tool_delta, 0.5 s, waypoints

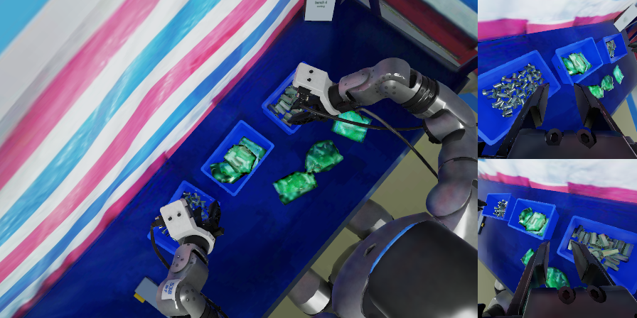R 115 779 210, -67 74 -10, 27 36 90, 33. L -65 784 14, 12 74 66, 84 -43 33, 37. Camera 890, 0 99 14, 100 0 0

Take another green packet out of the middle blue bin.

R517493522505495508501 L500500500500500500499
